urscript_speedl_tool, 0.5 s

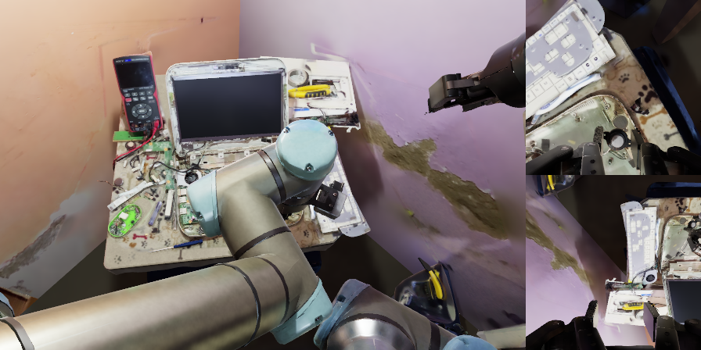R 303 407 332, -6 93 38, -99 0 -14, 50. L 96 691 274, 4 99 13, -38 13 -92, 30. Camera 767, 7 89 45, 100 -8 0

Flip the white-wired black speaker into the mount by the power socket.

speedl(in_tool([0.000, 0.000, 0.000, 0.00, 0.00, 0.00]), a=5) # right
rq_move(110) # right
speedl(in_tool([0.001, 0.000, 0.011, -0.10, -0.01, -0.04]), a=5) # left
rq_move(254) # left
